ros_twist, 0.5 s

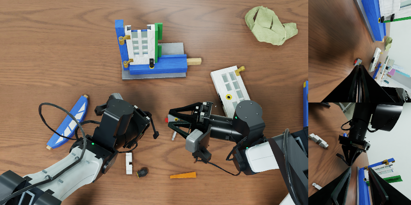R 271 -12 132, 23 97 -12, 54 -2 84, 37. L 296 56 72, 56 -49 -67, 46 -48 74, 5. Camera 34 36 901, 34 0 -94, 0 -100 0

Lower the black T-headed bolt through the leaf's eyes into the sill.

right_twist: {linear: {x: -0.001, y: 0.000, z: 0.001}, angular: {x: -0.01, y: 0.00, z: -0.01}}
right_gripper: {position: 0.038}
left_twist: {linear: {x: 0.053, y: 0.006, z: 0.012}, angular: {x: -0.49, y: 0.08, z: 0.14}}
left_gripper: {position: 0.000}
